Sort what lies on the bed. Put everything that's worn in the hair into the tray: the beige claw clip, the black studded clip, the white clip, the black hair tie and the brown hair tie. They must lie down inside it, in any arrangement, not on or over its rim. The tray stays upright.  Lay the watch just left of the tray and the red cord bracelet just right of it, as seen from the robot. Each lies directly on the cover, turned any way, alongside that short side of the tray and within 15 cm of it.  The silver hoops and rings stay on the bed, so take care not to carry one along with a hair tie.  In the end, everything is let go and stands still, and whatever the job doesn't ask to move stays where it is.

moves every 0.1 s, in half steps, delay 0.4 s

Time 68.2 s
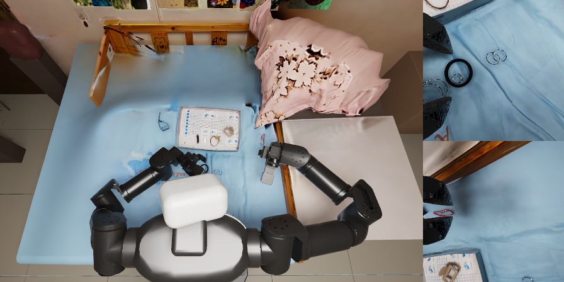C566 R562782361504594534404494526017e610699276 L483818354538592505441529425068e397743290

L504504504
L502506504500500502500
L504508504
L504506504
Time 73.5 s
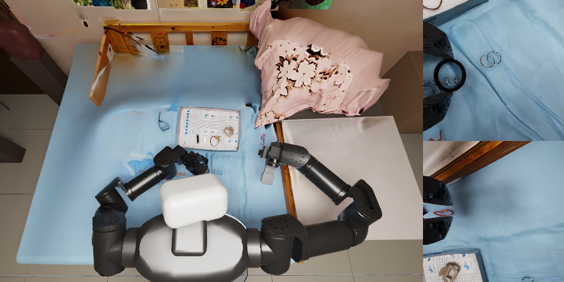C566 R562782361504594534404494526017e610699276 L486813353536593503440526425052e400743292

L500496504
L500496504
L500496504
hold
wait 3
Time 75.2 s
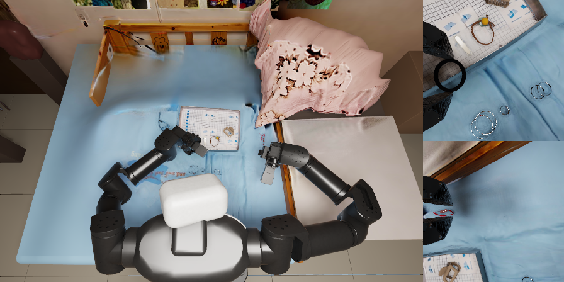C566 R562782361504594534404494526017e610699276 L472805385516597517440523423052e407733307

L493552511503498508500
L498538502
L500522500
L500510496
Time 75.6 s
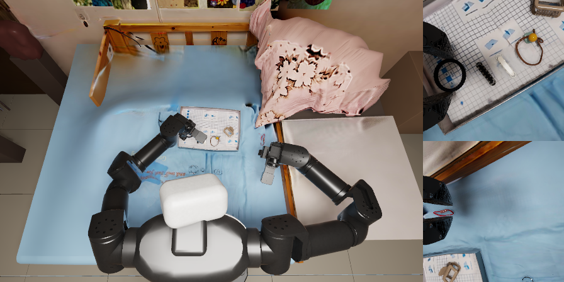C566 R562782361504594534404494526017e610699276 L464809403503597526442523422052e416727314

L502504498
L502504498
L502504498
L502504498
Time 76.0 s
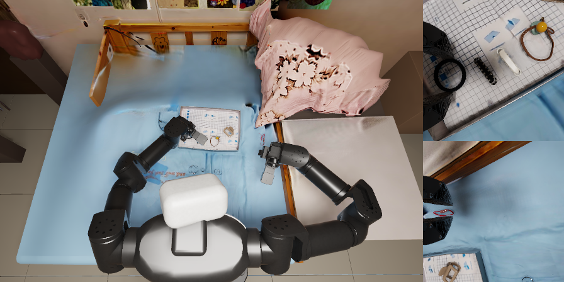C566 R562782361504594534404494526017e610699276 L464814404502596526442522422052e420727315

L502504498
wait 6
L500500500500500502514
L500500500500500502513
L500498500500500500510
hold
hold
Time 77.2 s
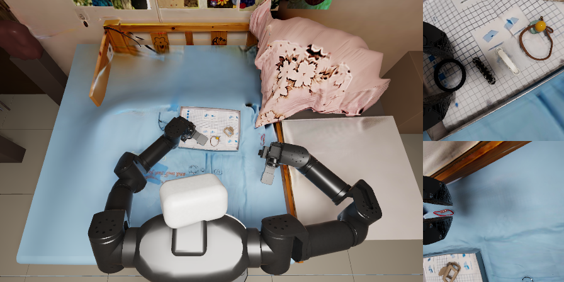C566 R562782361504594534404494526017e610699276 L464814403501596526442522422055e420728315

hold
hold
hold
hold
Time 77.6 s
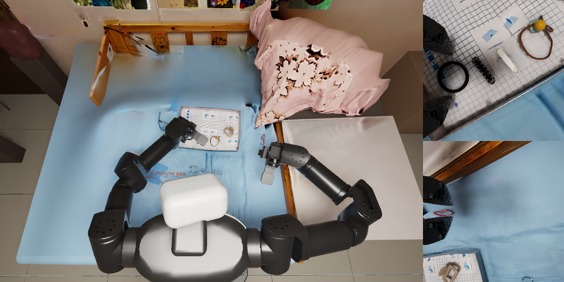C566 R562782361504594534404494526017e610699276 L464814403501596526441522422064e418727315

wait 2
L496466498
L494434496
L469414486
L444410472504500498500
L413434459506500498500
L404456447506502498500
L395466442506500500500
L395466444
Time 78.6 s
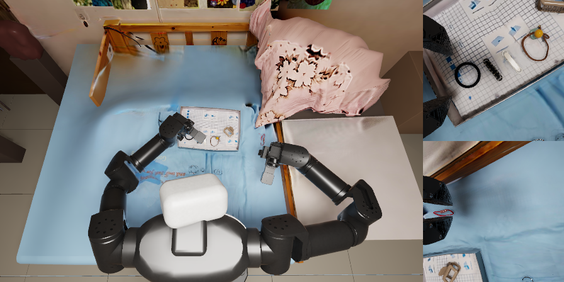C566 R562782361504594534404494526017e610699276 L457799400501596526442522422064e406727311

L395466442504500500500
L393466444506500500500
L408470449
L418474456504500500500e437468433
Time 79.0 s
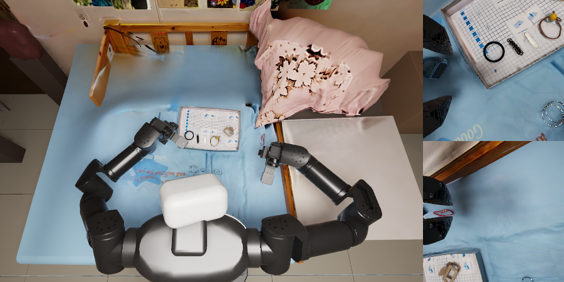C566 R562782361504594534404494526017e610699276 L437790389502595530442526423064e384725300

L441480468e456476447
L456488475
L481494489
L494500496
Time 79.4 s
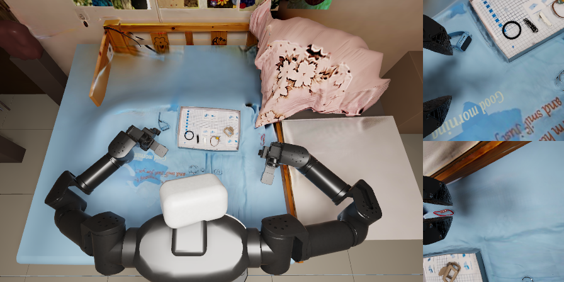C566 R562782361504594534404494526017e610699276 L418784379503594533442529424064e368719287

hold
hold
hold
hold
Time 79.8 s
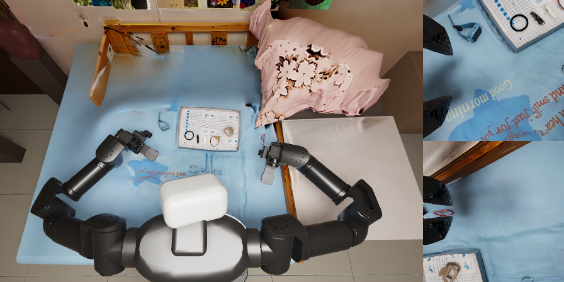C566 R562782361504594534404494526017e610699276 L413782376503594534442529424064e363715282

hold
hold
hold
hold
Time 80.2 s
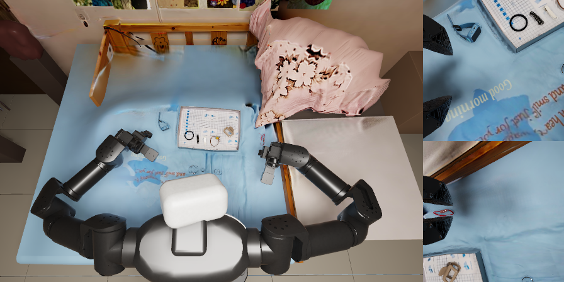C566 R562782361504594534404494526017e610699276 L413782376503594534442529424064e363716282

hold
hold
hold
hold
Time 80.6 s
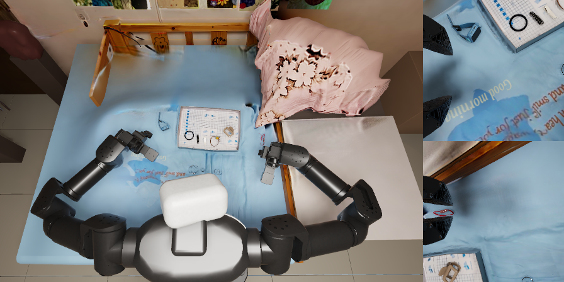C566 R562782361504594534404494526017e610699276 L413782376503594534442529424064e363716281

hold
hold
hold
hold
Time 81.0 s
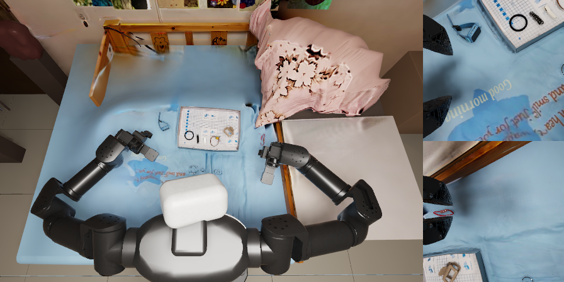C566 R562782361504594534404494526017e610699276 L413782376503594534442529424064e363716281

done
